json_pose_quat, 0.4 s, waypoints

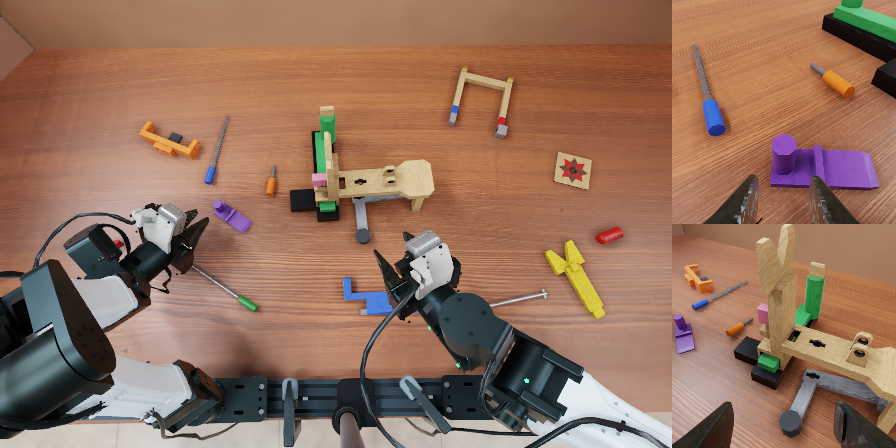R 219 -58 190, 82 47 -34, 50 -87 0, 51. L 314 285 56, 76 -53 -38, -57 -82 0, 26. Camera 62 30 787, 31 0 -95, -1 -100 0
{"right": {"position": [0.219, -0.058, 0.190], "rotation": [0.149, -0.790, -0.212, -0.556], "gripper": 0.051}, "left": {"position": [0.314, 0.285, 0.056], "rotation": [0.169, 0.792, -0.249, 0.531], "gripper": 0.026}}

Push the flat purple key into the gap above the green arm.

{"right": {"position": [0.219, -0.058, 0.189], "rotation": [0.149, -0.790, -0.211, -0.556], "gripper": 0.052}, "left": {"position": [0.340, 0.268, 0.033], "rotation": [0.173, 0.790, -0.250, 0.532]}}
